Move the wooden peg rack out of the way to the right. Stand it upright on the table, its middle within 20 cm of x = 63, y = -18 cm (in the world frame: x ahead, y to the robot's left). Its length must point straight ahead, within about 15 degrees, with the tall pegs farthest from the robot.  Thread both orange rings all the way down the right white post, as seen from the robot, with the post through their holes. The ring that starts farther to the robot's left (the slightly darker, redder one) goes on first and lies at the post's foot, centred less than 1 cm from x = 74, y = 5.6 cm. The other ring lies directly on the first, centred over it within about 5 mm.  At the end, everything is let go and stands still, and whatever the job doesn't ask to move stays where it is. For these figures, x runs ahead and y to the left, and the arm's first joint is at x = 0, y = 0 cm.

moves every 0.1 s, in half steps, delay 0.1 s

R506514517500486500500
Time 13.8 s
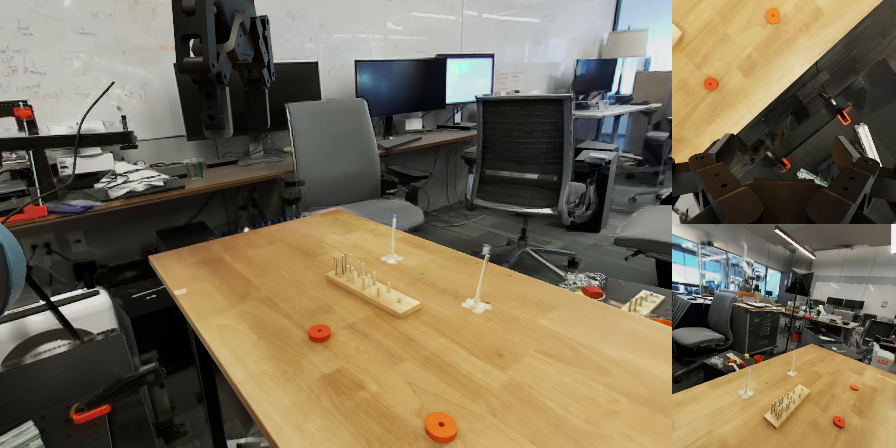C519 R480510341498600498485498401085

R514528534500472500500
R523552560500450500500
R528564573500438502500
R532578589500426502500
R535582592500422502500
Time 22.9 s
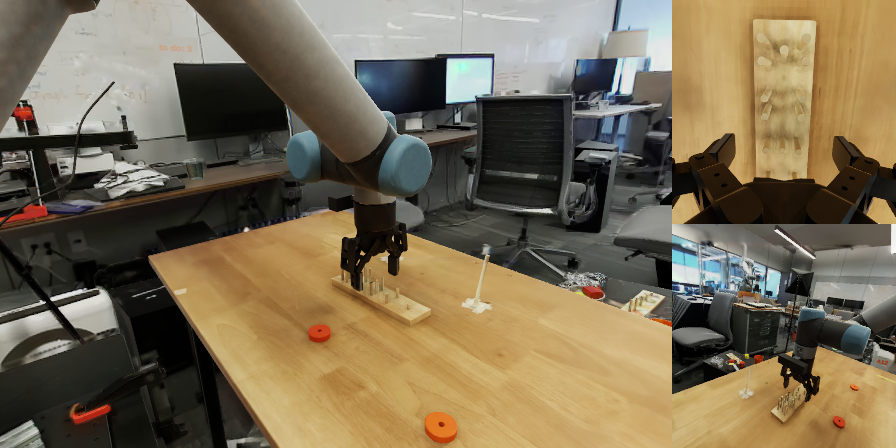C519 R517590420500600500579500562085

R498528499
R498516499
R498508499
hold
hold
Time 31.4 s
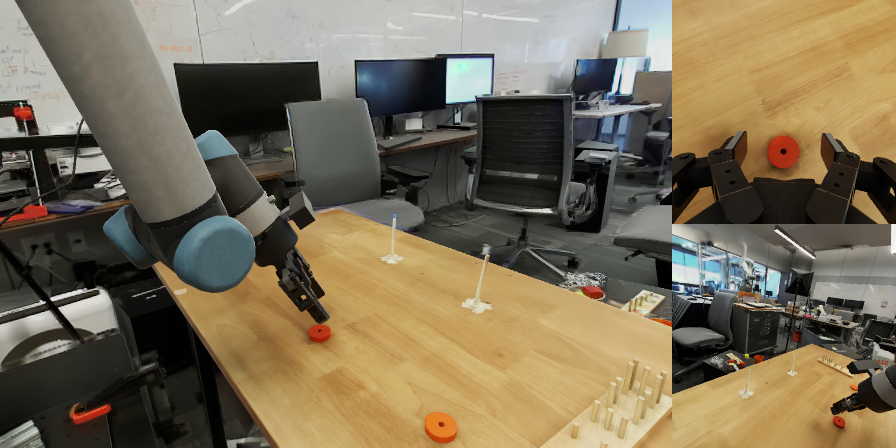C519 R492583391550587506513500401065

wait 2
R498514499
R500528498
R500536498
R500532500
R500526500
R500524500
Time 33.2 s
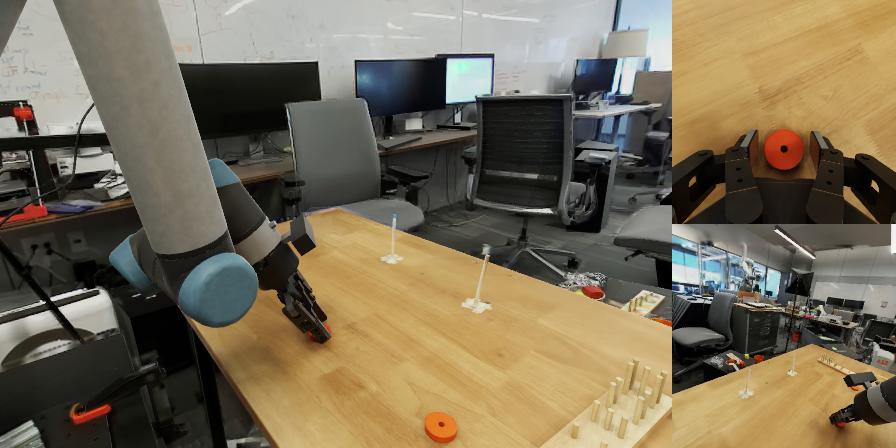C519 R492592391550587507513501401040

R500500498500500500467
R500500498500500500466
R498500499500500500466
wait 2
R504482501
R509464502
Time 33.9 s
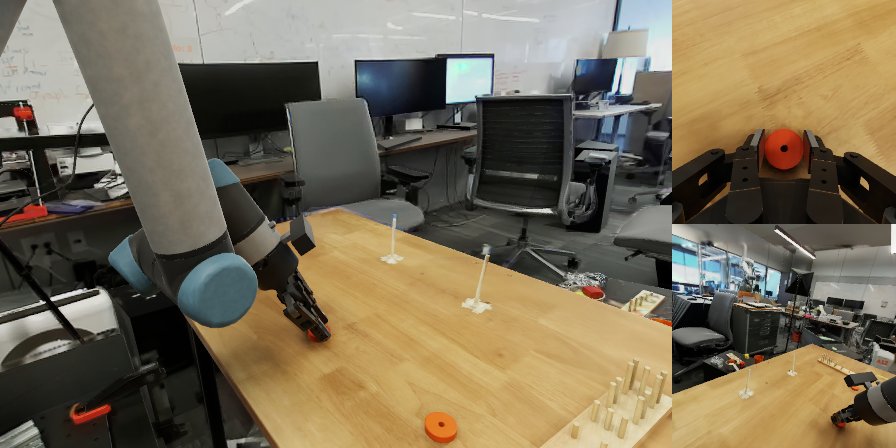C519 R492592390550587507513500401034

R524438506
R538428511499500502490
R569424522499500504490
R593428529499500506490
R618442535501500506490
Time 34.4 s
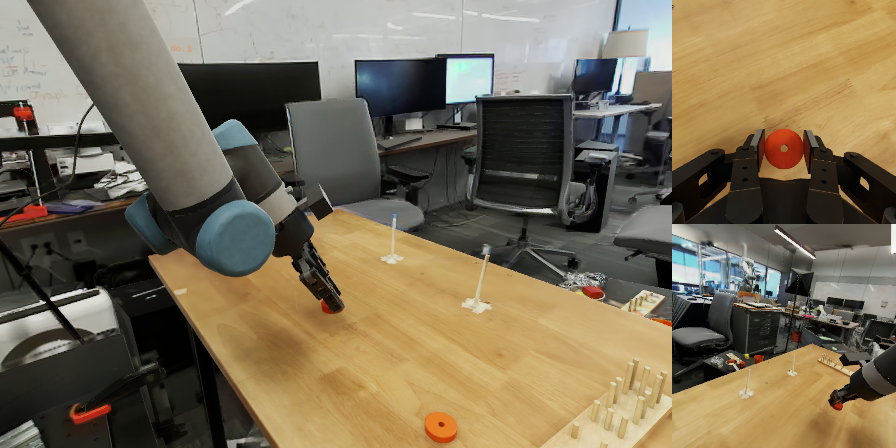C519 R503578394547588506513500401034

R626452535500500508490
R630460536500500508490
R628462537500500508490
R617466533
R606470530499500506490
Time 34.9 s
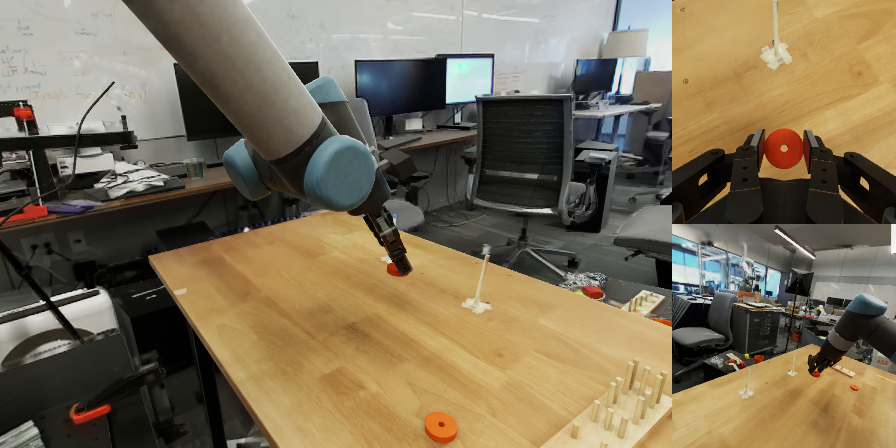C519 R528569401542591506513500401034

R588476524
R579480522499500506490
R560486516
R551486514
R529494507
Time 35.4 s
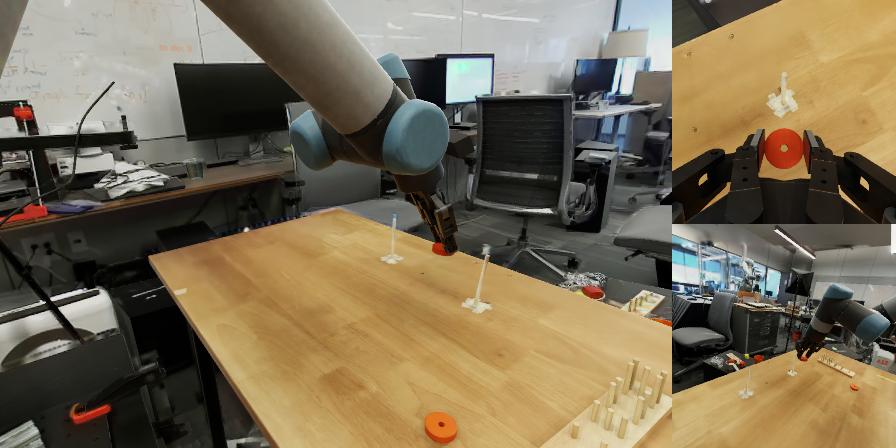C519 R546564406538592506513500401034

R515498503
hold
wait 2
R519500502500502502490
R536500504
R555500507501500504490
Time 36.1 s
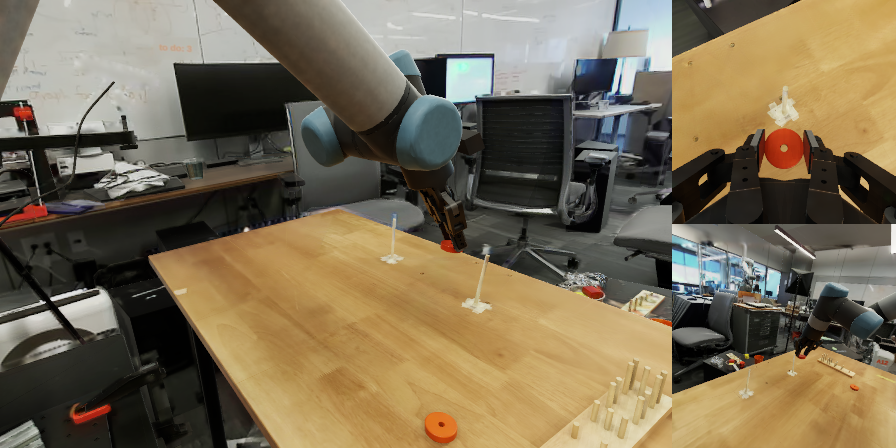C519 R551563407538592505513501401034

R559502506
R555502507
R545502506500502502490
R536502504
R532504503
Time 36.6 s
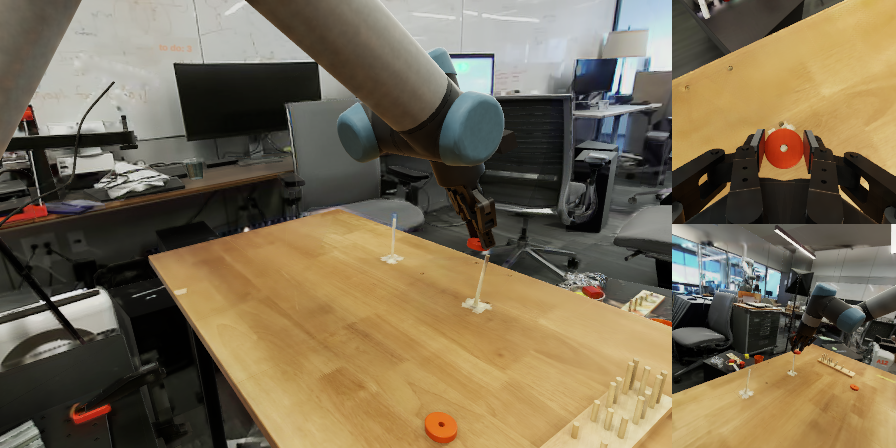C519 R562564409536593506512501401034

R521508503
R515512503
R506514501500500502490
R504514501
R500508502
